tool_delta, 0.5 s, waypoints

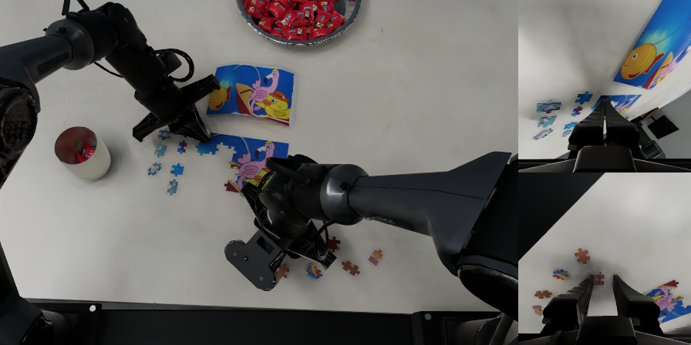R 40 692 157, 0 100 0, -74 0 68, 33. L -93 688 333, 55 80 -24, 82 -46 34, 0. Camera 704, 0 93 36, 100 0 0

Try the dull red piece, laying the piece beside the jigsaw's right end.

R500494498502500500467 L502496503501502501500
